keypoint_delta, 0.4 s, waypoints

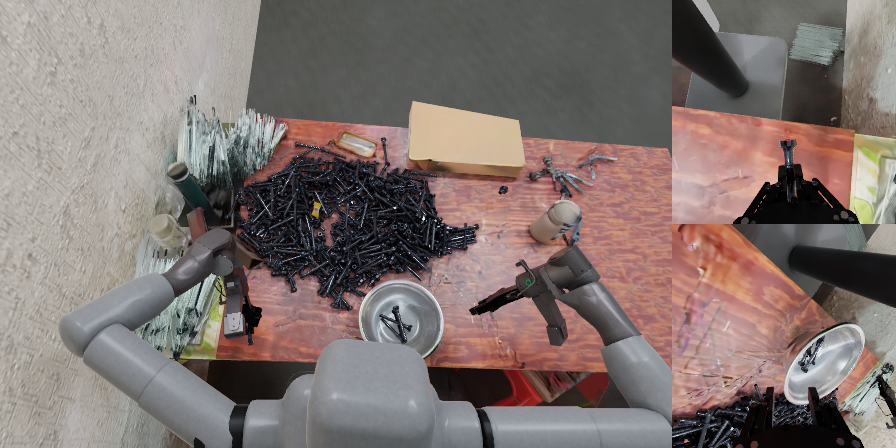R 352 1044 290, -51 86 -7, -70 -46 -54, 38. L -248 1140 254, 8 87 -49, -99 -1 -17, 8. Camera 1217, -1 89 45, 100 1 0

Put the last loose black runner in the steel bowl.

R500500500503502502497498497 L627474503543500508529492506
